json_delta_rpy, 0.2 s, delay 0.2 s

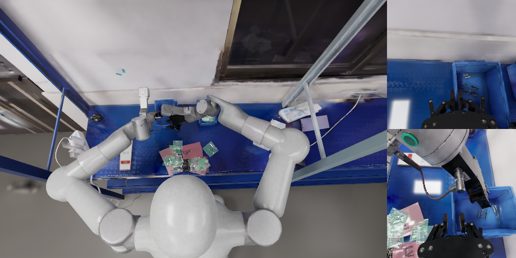R 468 94 140, 5 71 -71, 99 3 10, 23. L 538 164 127, 64 -9 -76, 4 -99 15, 6. Camera 37 -11 1163, 36 -1 -93, -3 -100 0

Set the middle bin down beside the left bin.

{"right": {"position": {"x": -2.0, "y": -25.0, "z": 12.4}, "grip": 0.33}, "left": {"position": {"x": 2.1, "y": 30.7, "z": -1.4}, "rotation": {"roll": 0.3, "pitch": -0.4, "yaw": 0.7}, "grip": 0.00}}
